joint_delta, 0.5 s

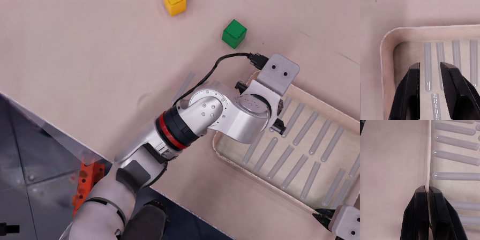R joints -25 -64 24 -2 25 0 70, 246 -128 43, 5 76 -65, 99 4 13, 4. L joints -58 15 -15 14 -97 66 75, 377 33 62, 56 -14 -82, -9 -99 10, 21. Camera 70 41 922, 22 13 -97, 49 -87 0

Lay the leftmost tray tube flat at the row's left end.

R500500500500500500500496 L512489487514568487444501
